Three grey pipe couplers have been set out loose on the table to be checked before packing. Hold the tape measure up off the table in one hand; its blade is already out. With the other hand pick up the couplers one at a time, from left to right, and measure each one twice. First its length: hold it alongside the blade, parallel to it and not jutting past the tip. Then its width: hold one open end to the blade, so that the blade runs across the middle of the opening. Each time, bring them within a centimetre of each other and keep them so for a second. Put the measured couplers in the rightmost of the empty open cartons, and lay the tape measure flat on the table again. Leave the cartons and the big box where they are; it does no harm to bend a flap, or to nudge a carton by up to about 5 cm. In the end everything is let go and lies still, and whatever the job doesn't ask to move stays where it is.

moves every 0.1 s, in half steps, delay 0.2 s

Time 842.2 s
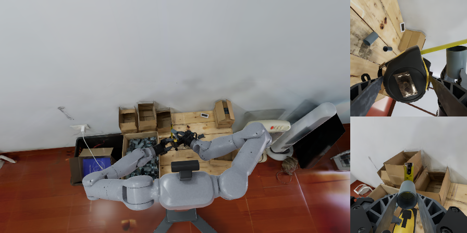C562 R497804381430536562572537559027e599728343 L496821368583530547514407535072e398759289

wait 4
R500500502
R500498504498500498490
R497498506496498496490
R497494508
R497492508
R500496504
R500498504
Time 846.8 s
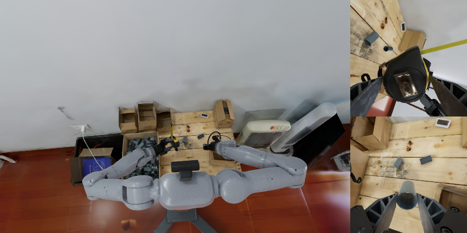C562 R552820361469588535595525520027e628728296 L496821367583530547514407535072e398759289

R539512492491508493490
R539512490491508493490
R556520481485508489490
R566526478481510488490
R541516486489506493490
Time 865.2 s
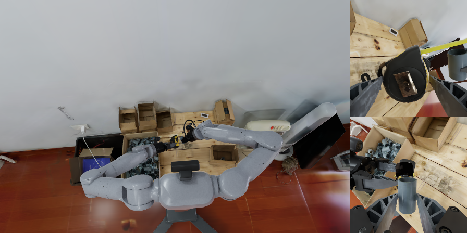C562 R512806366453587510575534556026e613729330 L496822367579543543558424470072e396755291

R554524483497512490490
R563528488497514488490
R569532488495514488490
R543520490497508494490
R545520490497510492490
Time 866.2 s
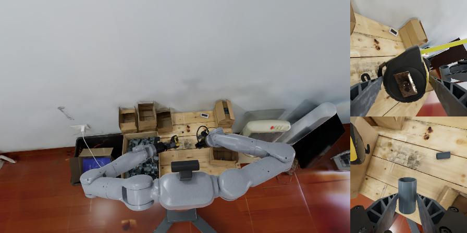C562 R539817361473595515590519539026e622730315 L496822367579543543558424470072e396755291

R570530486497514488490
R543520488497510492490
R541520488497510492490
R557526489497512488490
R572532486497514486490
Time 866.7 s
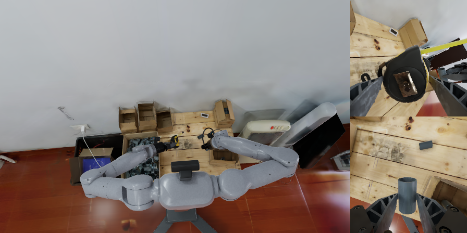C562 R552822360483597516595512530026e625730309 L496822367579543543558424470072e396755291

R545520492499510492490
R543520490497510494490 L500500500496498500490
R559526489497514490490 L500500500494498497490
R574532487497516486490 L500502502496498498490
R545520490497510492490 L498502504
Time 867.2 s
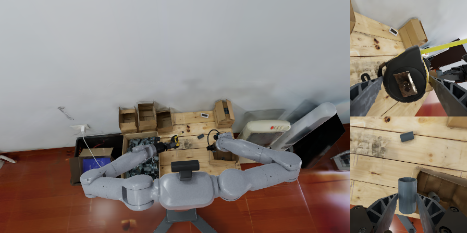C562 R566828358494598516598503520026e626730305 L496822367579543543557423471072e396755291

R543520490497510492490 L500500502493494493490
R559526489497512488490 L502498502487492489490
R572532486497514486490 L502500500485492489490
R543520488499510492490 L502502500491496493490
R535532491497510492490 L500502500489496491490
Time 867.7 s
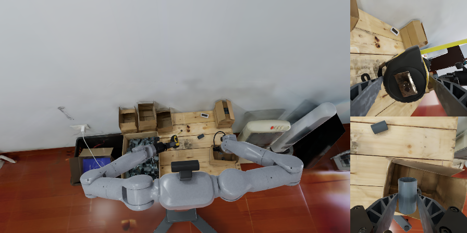C562 R580834357505599515599493511026e627731302 L496821367580541544553418480072e396756291

R541552496497514488490 L500500500483492486490
R541560494495514486490 L500502500483490486490
R526564496495508489490 L502502500483492486490
R516570501497506494490 L502500500481492484490
R512574499498504496490 L502500502483490484490
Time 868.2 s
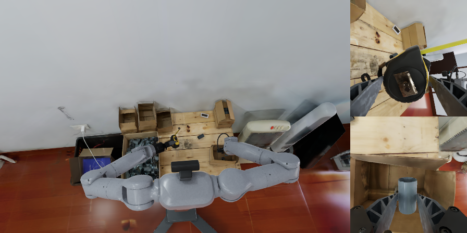C562 R589845357515598513599485500026e625733307 L496822367581539543546411494072e397757290

R510570499 L502502500479488484490
R510568497e476520544 L502502498474488480490
R508552499e479516536 L500502498474488480490
R508536501 L500502500474486480490
R502518500498500498514 L502500500476488480490
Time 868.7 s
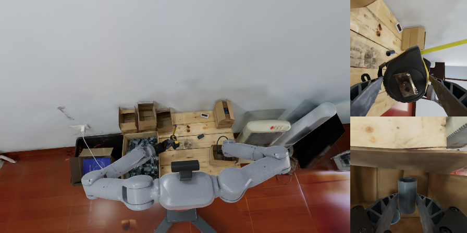C562 R592861359517598512599483498026e621738316 L496821367583534545530406517072e397758290

R503508492498500498514 L502502500478490482490
R497490494498500500510 L502502500485492489490
R497476492 L502502498491496493490
R493452491 L502500498494498495490
R489434491 Le503508492
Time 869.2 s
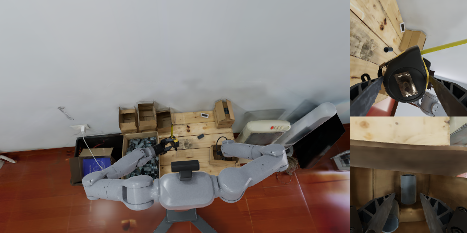C562 R591861358518598511598482499039e620738317 L496821367583530547515407533072e398759289

R489436493 Le503508492
R488436495500492502500
R489432493498482502500 L502504498
R494454497502488500500
R494460499500482500500
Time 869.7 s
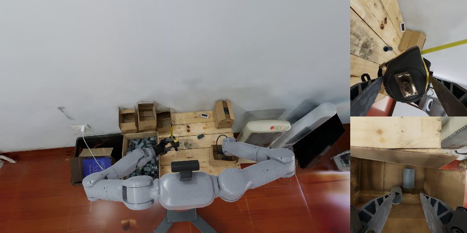C562 R588845356517598511598482507039e624733310 L496821367583530547514407534072e398760288

R492454495496468500500
R485454507498464502500
R481464512496466502500
R474478524496466500513
R467488533498464500513
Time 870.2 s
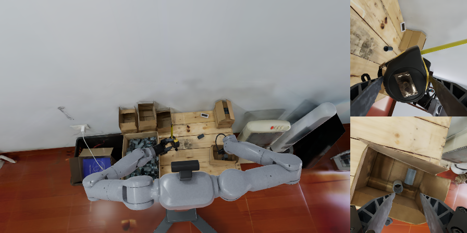C562 R586835356514598512593483533039e626730305 L496821367583530547514407535072e398760288

R462496539496462500508
R462500541496462500500
R460500544496462500500
R460500543496464500500e470480566
R460500544496464500500e464472569
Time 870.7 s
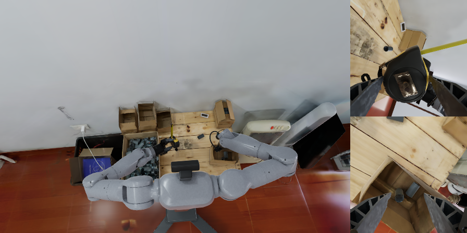C562 R577834366509599512576485564052e622729315 L496822367583530547514407535072e398760288

R464498547496462498500
R462500547498462498500
R462502543496462500500
R462502541496462500500e440458567
R464502545496462498500e432454566
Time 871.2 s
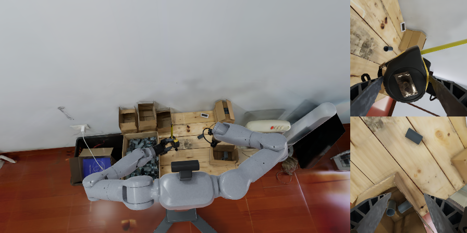C562 R567834376505599510550489586052e613724330 L496822367583530547514407535072e398760288

R468502545496460496500
R466508543498462498500
R471516535496464498500
R471520531496462498500
R473526528496462498500
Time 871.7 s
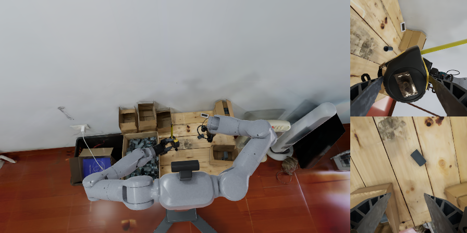C562 R558836387502600508518492598052e598718343 L496822367583530547514407535072e398760288

R476530524494462497500
R478536520494462497500
R480540520494464497500
R483544514494466497500
R487542513496468498500
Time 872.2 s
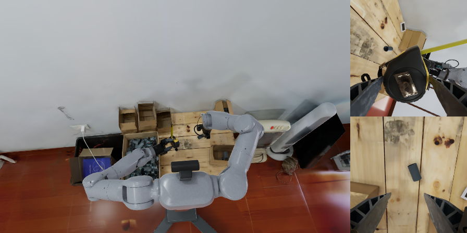C562 R551843394500600505483496598052e585721350 L496822367583530547514407535072e398760288

R491532505496478500500
R494528501496484500500
R496526502496484500500
R496524500498486498500
R498520500498490498500
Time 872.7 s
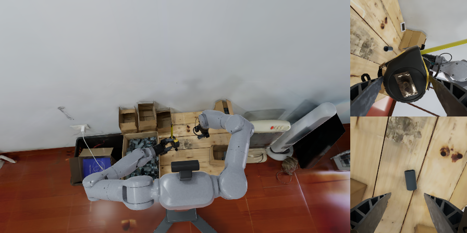C562 R548850397500600502462498593052e577727354 L496822367583530547514407535072e398760288

R496516498498492500500
R500514500498494500500
R500514498498492500500
R500514498498492500500
R498514498498492500500
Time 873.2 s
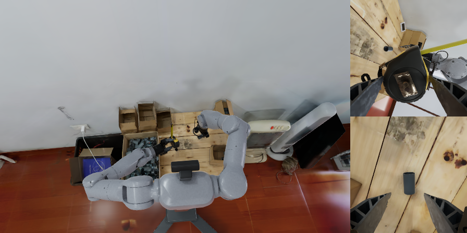C562 R548853398500600501455499589052e574730354 L496822367583530547514407535072e398760288

R500510498
R500506496
R502504496
R502504496
R502502496
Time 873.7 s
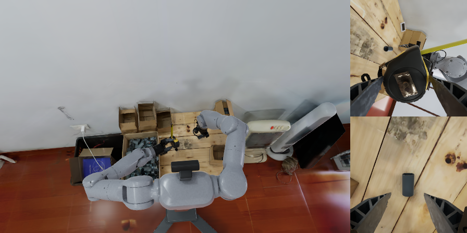C562 R547854398500600501452499588052e573731355 L496822367583530547514407535072e398760288

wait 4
R500510502
R502518504
R502534504
R502546504
R500550500
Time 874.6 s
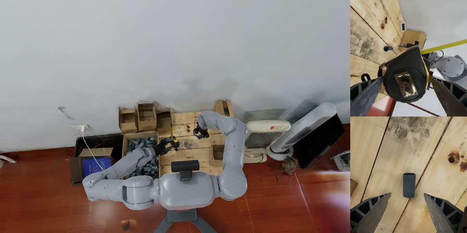C562 R548858398500600501452500588052e572735354 L496822367583530547514407535072e398760288

R498546500
R498536500
R496528500
R496516500500500500464
R494506499500500500464
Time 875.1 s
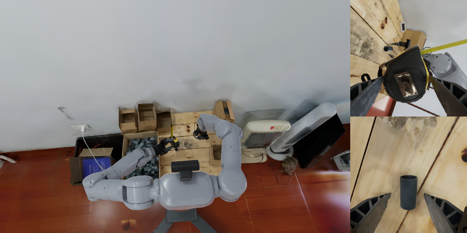C562 R549868399501600500452500588052e569743354 L496822367583530547514407535072e398760288

R496500502500500502477
R496500502500500502490
R498500502500500500490
R498500500500500500490
R498486500
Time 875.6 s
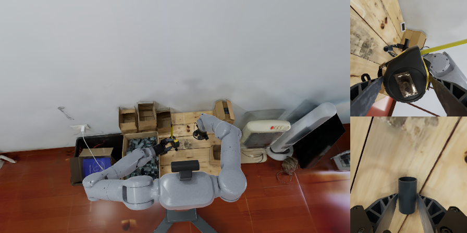C562 R548869398500600500452500588027e568744353 L496822367583530547514407535072e398760288

R498472500
R490456501501508508490
R480448496501516514490
R472448493498522520490
R467454491498526524490
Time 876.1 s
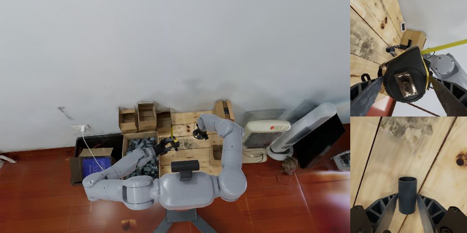C562 R546862397496600500457498590027e573739354 L496822367583530547514407535072e398760288

R467458489500528526490
R465458487498528526490
R465458487498528526490
R465458489500528526490
R467458487498528526490
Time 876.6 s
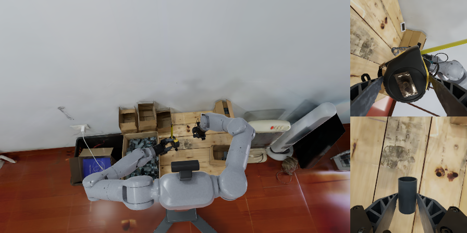C562 R536851394473596502481493598027e584732351 L496822367583530547514407535072e398760288

R467458487498528526490
R467458489498528526490
R469456487497528528490
R469456487498528526490
R469456485498528526490
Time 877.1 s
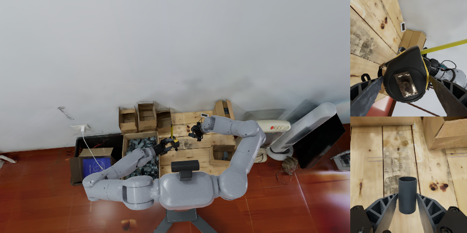C562 R526841390452587510509494599027e596730345 L496822367583530547514407535072e398760288

R469456485498528526490
R469458483498528526490
R469458485497528528490
R469458483495526528490
R471458483496526526490
